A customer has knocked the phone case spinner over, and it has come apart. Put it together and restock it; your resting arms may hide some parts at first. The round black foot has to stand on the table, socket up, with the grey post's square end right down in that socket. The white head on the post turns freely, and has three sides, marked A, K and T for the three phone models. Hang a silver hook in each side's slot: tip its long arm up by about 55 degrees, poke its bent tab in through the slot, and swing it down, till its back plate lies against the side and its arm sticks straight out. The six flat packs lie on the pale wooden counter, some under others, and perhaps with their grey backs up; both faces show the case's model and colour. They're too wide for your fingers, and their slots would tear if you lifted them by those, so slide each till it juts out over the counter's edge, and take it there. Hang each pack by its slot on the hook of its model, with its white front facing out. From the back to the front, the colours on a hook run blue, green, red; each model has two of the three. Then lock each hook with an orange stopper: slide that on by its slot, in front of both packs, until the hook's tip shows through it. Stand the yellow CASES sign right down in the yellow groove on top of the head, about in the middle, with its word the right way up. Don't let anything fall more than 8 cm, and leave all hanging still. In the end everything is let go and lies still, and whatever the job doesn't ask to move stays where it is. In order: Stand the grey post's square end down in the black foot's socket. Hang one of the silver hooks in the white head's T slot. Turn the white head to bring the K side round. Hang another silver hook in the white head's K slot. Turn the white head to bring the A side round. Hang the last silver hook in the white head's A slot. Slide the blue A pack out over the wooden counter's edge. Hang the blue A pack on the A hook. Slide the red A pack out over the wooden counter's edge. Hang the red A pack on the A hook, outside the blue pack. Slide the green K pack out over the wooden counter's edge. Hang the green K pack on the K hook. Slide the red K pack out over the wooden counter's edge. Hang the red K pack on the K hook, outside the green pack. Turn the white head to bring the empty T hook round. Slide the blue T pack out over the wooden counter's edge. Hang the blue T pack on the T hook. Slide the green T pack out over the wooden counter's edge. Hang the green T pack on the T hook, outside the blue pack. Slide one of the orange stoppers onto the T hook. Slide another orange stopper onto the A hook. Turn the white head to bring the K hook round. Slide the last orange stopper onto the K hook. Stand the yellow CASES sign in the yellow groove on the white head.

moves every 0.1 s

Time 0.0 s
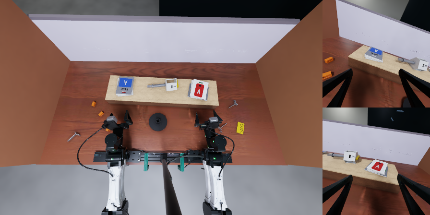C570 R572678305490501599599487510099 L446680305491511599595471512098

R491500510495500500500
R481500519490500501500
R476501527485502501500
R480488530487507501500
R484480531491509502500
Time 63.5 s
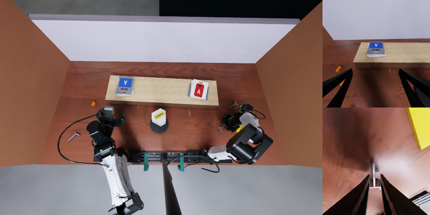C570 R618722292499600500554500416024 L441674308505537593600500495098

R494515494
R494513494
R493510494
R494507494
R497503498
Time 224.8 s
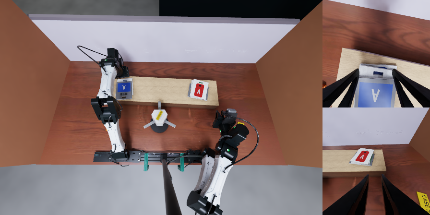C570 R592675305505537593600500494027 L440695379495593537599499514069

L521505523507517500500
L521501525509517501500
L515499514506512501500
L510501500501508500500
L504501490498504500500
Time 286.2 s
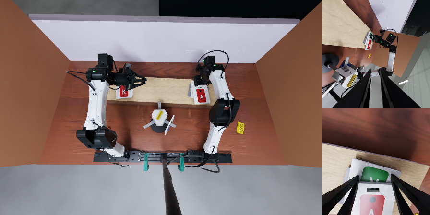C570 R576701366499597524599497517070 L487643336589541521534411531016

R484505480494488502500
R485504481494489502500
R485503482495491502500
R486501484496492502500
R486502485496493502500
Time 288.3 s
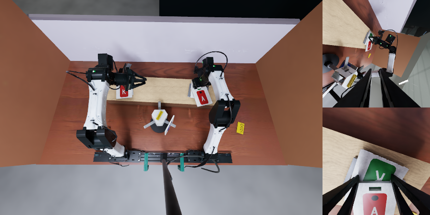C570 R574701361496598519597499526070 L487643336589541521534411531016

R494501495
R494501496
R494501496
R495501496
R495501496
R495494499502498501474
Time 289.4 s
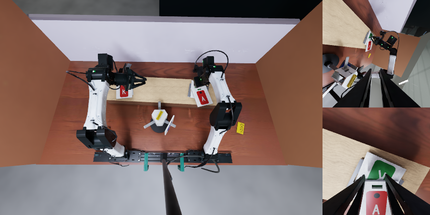C570 R571696362495596528596497529044 L487643336589541521534411531016

R492468497516490490500
R489478491514487486500
R490484485512485483500
R492485483512485481500
R495485481513485480500
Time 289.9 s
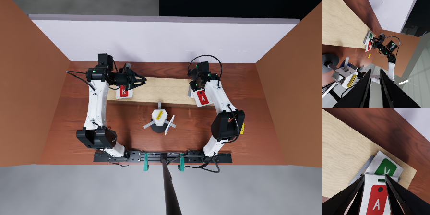C570 R565693357503591542586476545044 L487643336589541521534411531016

R497485480514486479500
R499486478514486479500
R499488476513487479500
R501490473513488478500
R502491472513488478500
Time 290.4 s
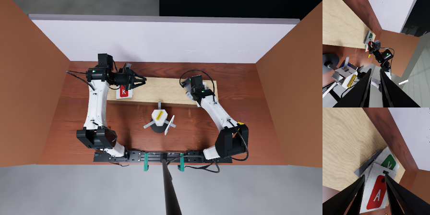C570 R562693346514581557566450556044 L487643336589541521534411531016

R505493469513489477500
R508495468513489477500
R510497466513490477500
R511499465513491477500
R512501467512492476500
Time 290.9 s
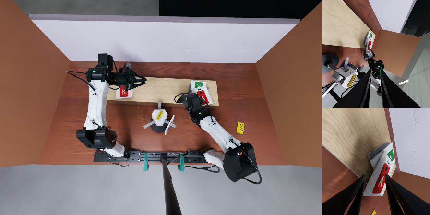C570 R562695331521566572539427555044 L487643336589541521534411531016

R513504470512492476500
R515505475512492476500
R516507477511492476500
R517507476510492475500
R517508475509493475500
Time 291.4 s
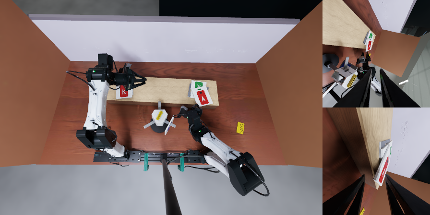C570 R566701320525546585510411545044 L487643336589541521534411531016

R516505481507495478500
R516503488505497481500
R513498501504499487500
R512497510502500491500
R511498516500501495500
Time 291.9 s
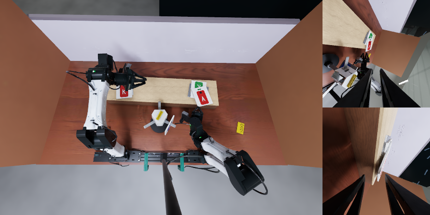C570 R571703317529537588491409541044 L487643336589541521534411531016

R508497518
R502493516
R499487519505499502500
R499485520506499502500
R500486520505499502500
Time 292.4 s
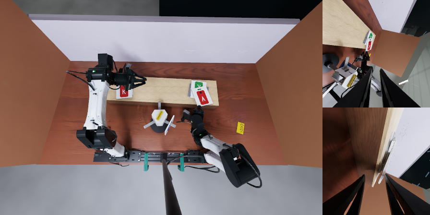C570 R573705321529538588488410543044 L487643336589541521534411531016

R499486517504499502500
R499485517505500502500
R499485518505500503500
R500487518505500502500
R500486515505500503500
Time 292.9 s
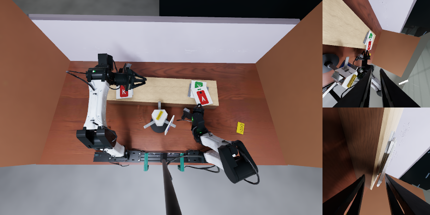C570 R574704324529538588488411543044 L487643336589541521534411531016

R499488512504500502500
R499488510504501502500
R499488509504501502500
R500488509504501502500
R500488509504501502500
R500488509505501502500
R499488509505501502500
R500488509504501502500
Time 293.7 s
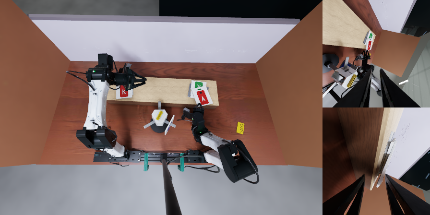C570 R574704324529538588488411543044 L487643336589541521534411531016

R500489508504501502500
R500488509504501502500
R500488509504501502500
R500488509505501503500
R500487509505501503500
R500488509505501502500
R500488509505501502500
R500488508504501502500
R500489508504501502500
R500488508504501502500
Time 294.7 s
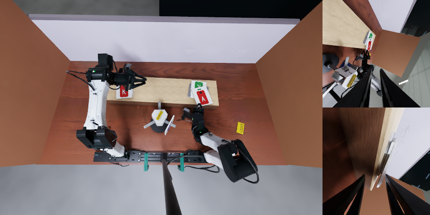C570 R574705324528539588488411543044 L487643336589541521534411531016

R500488509505501503500
R500487509505501503500
R500487509505501503500
R500487508505501503500
R500487508505501502500
R500488508505501502500
R500487508505501503500
R500488508505501503500
R500488508504501502500
R500488508504501502500
R501483512506502504500
R501478517508503505500
R501478517508503505500
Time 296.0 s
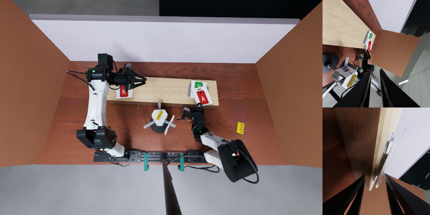C570 R574703325529538588488410542044 L487643336589541521534411531016

R500481514507502505500
R501488508505501504500
R501492506504501503500
R501494504503501502500
R502497502502501501500
R502496502
R502496502
R502496502
R502496502
R502496502
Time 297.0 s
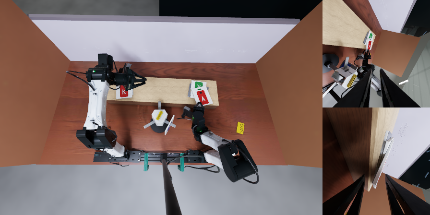C570 R574702326529537588489410541044 L487643336589541521534411531016

R502496502
R502497502
R502497502
R501497502
R501498502
R501498502
R501498501
R501498501
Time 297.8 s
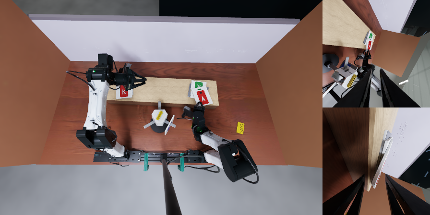C570 R574702326529536589489409541044 L487643336589541521534411531016

R501498501
R501498501
R501498501
R501498501
R501498501
R501498501
R501498501
R501498501
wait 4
R499499501501500501460 L500500500500500500528
R499499501500500501460 L500500500500500500528
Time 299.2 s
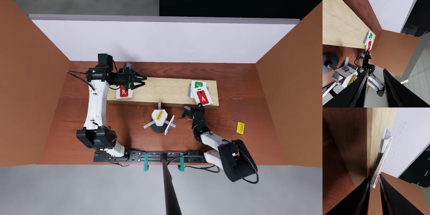C570 R574701327529535589491408538016 L487643336589541521534411531037

R499500500500500501480 L500500500500500500513
R500506499497499498488
R500508499496499498488
R500509498495499497489
R500510498495499497490
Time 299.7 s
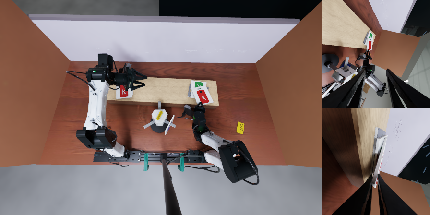C570 R574699327529532590493407536012 L487643336589541521534411531043

R500510498495499497490
R501503497495499497490
R501496497495498497490
R500486499496498498490
R500481501496498498490
R499476504497498497491
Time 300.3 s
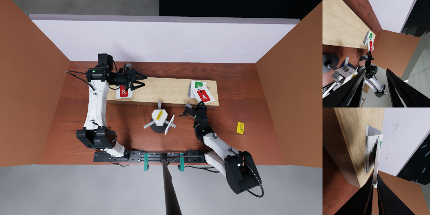C570 R575692327529533590493407537008 L487643336589541521534411531043

R498473505497498497492
R496472506497498498493
R494465508500497501494
R486463514505494506494
R479461520509491511494
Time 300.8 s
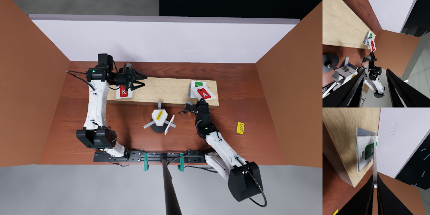C570 R573684329525537589491409540007 L487643336589541521534411531043

R472467523511488516494
R467473525511485519494
R463478525510483520494
R461479524509481520494
R460476521509480521494
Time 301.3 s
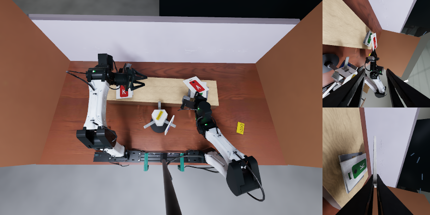C570 R562677338502528596506404528007 L487643336589541521534411531044

R460475520509479521494
R459474517508478520494
R459475515507478519494
R459474511507477519494
R461473509507476518494
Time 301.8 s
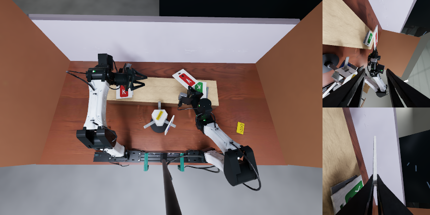C570 R549671344472514595522405521007 L487643336589541521534411531044

R462474505506475517494
R462475502506474516494
R463476498506474515494
R464478496505473514494
R466481493504472512494
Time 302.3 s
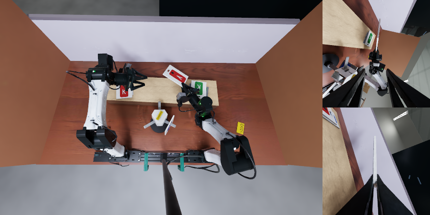C570 R537664344444498583534408520007 L487643336589541521534411531044

R469483491503473510494
R477487492501479507494
R480489491501481505494
R483489492502483505494
R485490493502484504494
